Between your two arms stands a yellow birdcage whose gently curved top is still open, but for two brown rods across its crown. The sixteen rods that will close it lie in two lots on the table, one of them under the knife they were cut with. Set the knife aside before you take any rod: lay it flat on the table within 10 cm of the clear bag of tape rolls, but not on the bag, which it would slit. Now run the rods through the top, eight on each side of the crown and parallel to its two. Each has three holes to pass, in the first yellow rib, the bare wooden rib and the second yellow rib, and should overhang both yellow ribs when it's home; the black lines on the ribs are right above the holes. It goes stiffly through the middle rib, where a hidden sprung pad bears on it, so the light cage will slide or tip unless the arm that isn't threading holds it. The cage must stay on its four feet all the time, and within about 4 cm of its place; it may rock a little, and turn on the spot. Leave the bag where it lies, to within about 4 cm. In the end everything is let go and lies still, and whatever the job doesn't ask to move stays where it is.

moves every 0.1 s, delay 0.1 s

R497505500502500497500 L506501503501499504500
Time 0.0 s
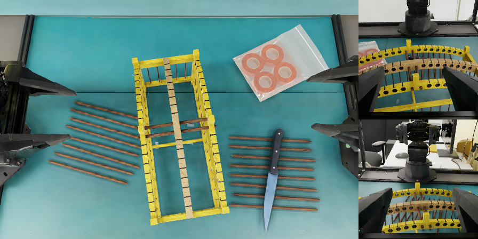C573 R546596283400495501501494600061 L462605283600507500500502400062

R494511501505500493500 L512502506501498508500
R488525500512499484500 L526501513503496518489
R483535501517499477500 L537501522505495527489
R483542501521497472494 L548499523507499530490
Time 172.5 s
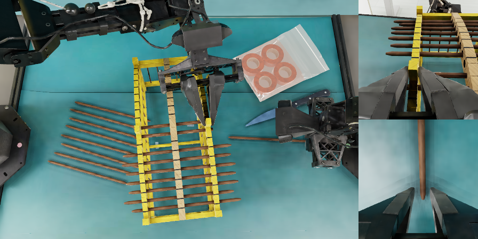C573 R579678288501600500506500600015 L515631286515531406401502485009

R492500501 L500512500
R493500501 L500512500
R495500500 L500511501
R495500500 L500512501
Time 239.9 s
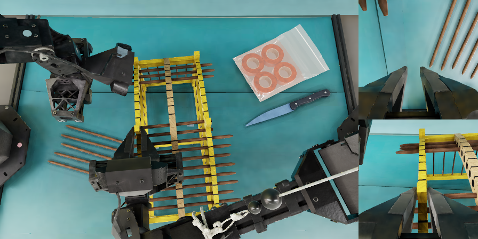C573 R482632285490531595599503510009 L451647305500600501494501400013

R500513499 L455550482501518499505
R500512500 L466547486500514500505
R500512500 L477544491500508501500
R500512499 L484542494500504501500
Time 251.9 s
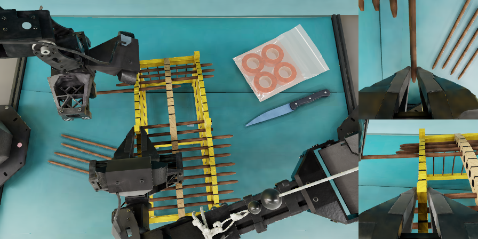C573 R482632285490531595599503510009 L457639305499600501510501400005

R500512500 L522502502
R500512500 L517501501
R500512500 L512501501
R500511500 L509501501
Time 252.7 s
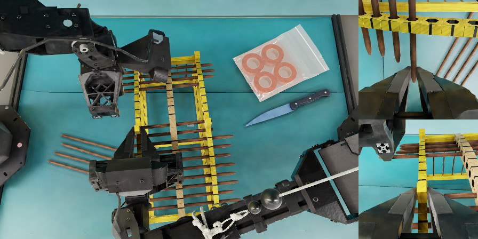C573 R482632285490531595599503510009 L468639306498600501510501400004

R500512500
R500512500
R501513500
R500512500
R500512499
R500513500
R500511500
R500512500
R500512500
R500512500
R500512500
R500511500
R500512500
R500512500 L504500501
R501513500 L508500502
R500511500 L514500503
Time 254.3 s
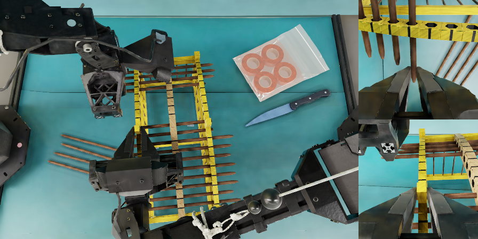C573 R482632285490531595599503510009 L469639306497600501510501401004

R500512500 L518500502
R500512500 L516500502
R500513500 L514500501
R500512500 L510500501
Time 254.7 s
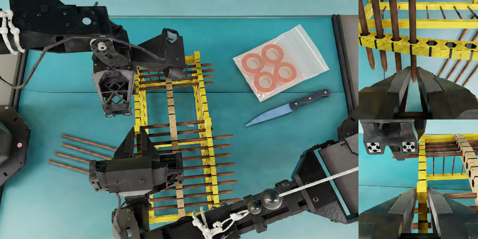C573 R482632285490531595599503510009 L473639307497600501510501401004

R500512500 L506499500
R500511500 L503499501500500499514
R500512500 L502499500500500499508
R500512499 L502500500500500499505
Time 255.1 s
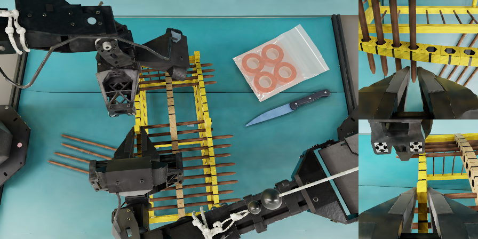C573 R482632285490531595599503510009 L474639307497600500510501401010

R500512499 L502499501
R500512500 L496495499
R500512500 L489490499
R500512500 L468491497
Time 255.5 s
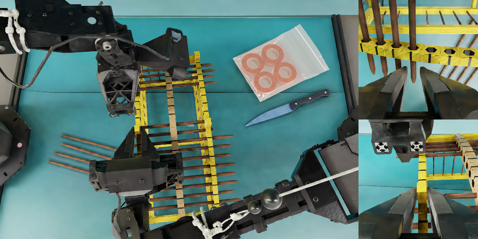C573 R482632285490531595599503510009 L474639307497600500510501401013

R500512499 L450493494
R500512500 L441513489500506499500
R500512500 L439529484501513498500
R500513499 L440542480501516499500
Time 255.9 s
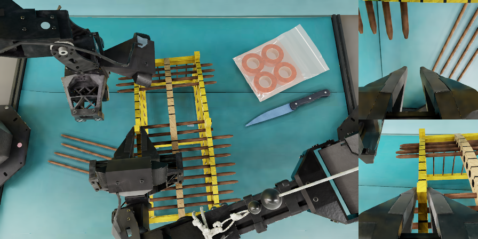C573 R482632285490531595599503510009 L459639303499600501505501400013

R500512500 L443547477501518498500
R500512500 L447549477500518499505
R500511500 L451548479500518500505
R500512499 L463544484500513500500
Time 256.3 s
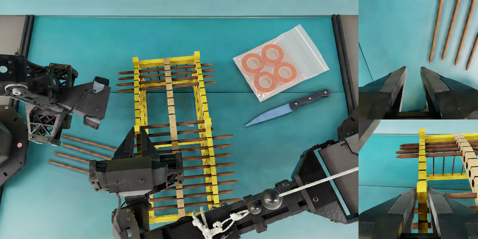C573 R482632285490531595599503510009 L441654296502600502483502401015

R500512500 L473541488500509501500
R500512500 L482538493500504501500
R500511500 L485540496500502502500
R500512500 L489533497
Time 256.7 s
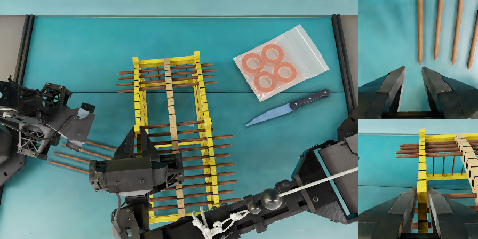C573 R482632285490531595599503510009 L434667293505600502474503403016

R500512499 L491526498499501503500
R500512500 L491517498499501503500
R500512500 L491510498499500503500
R500511500 L490507499500500503500
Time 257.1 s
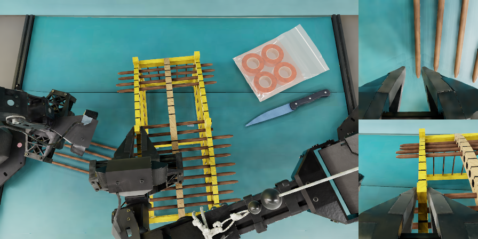C573 R482632285490531595599503510009 L434673292505600502473503404017

R500512500 L491506499500500503500
R500512500 L490506498499500504500
R500512500 L490506498499500504500
R500512500 L492505499
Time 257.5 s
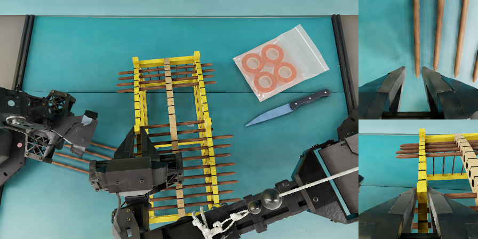C573 R482632285490531595599503510009 L433674292504600502473503404017

R500512500 L495503500
R500512500 L497502500
R500512500
R500512500
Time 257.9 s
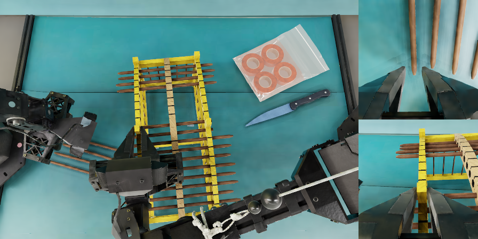C573 R482632285490531595599503510009 L432675292502600501473502404017

R500512500
R500512500
R501513500 L502504501
R501514500 L503508502500500502500
R501513499 L504507502
R501514499 L504505502
R501513500 L506502503
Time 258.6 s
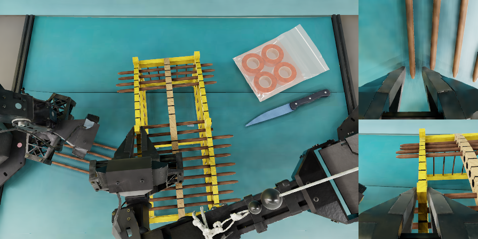C573 R482632285489531595599503510009 L431677292499600501472500404017

R501513500 L506500503
R501514500 L505499502500499499496
R501514500 L505500502500499499495
R501513500 L505499502
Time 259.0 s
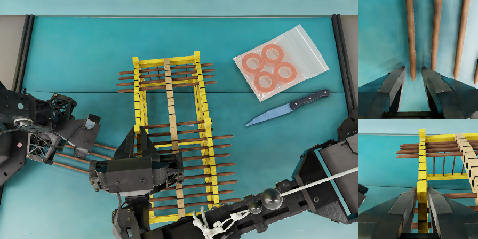C573 R482632285489531595599503510009 L431678292499600501473500404015

R501514500 L503499502
R501514499 L502499501
R501514500 L502499501
R501514500 L501500500500500500488
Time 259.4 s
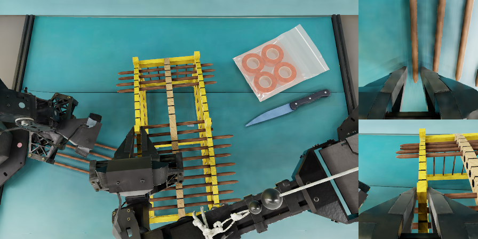C573 R482632285489531595599503510009 L432678292499600501473500404013

R501514500 L501500500500500500488
R501513500
R501514500
R501514500
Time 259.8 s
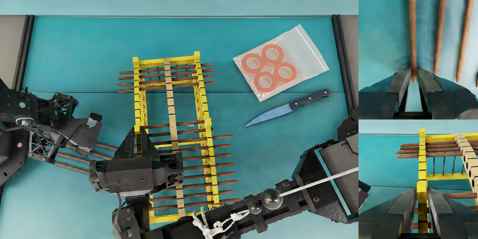C573 R482632285489531595599503510009 L432678293500600501473500404005

R501514499 L500499500
R501514499
R501514500 L499491500
R501513500 L499482501
R501514500 L495465503500498500497
R501514500 L493452504500496499497
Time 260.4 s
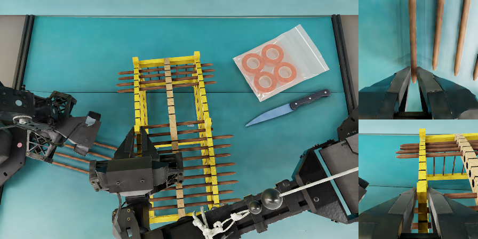C573 R482632285489531595599503510009 L432674293499600500474500403005

R501514500 L487439506500486499497
R501514500 L483431508499478499497
R501514500 L483435508499477500497
R501513500 L484442508499479500497
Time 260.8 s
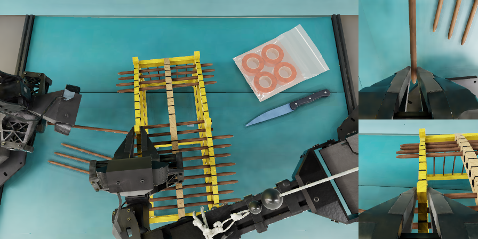C573 R482632285489531595599504510009 L427653295499600500492500400005

R501514500 L498458506499486500497
R501513500 L510471507500491500497
R501514500 L516485504500496500497
R501514500 L517492504
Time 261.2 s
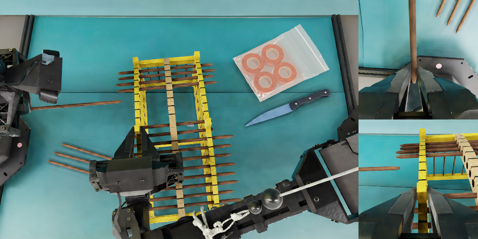C573 R482632285489531595599504510009 L427640298499600499509499400005

R501514500 L511496501
R501513499 L507498500
R501514500 L504498499
R501514500 L503499499
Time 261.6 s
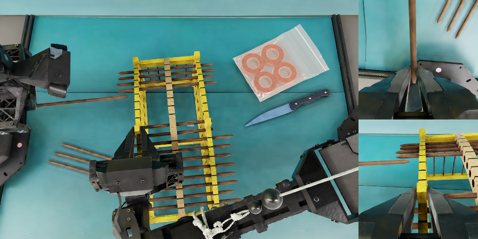C573 R482632285489531595599504510009 L429639298499600499511499401005

R501514500 L502499499
R501514500 L502499499
R501514499 L502499499
R501514500
R501513500
